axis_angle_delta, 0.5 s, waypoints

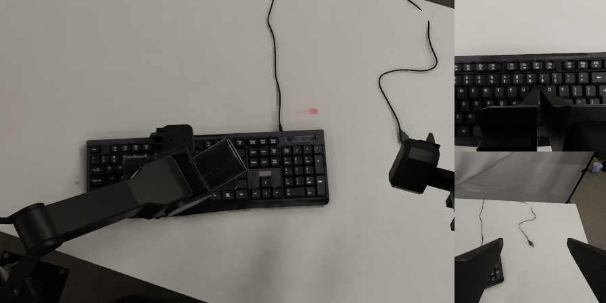R 352 -299 302, 75 -2 -66, -2 -100 1, 86. L 291 84 42, 39 14 -91, 30 -95 -2, 0. Camera 124 -41 956, 22 6 -97, 25 -97 0

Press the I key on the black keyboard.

left position: -0.3 0.1 -0.1; rotation: -0.15 0.16 -0.98 0.3
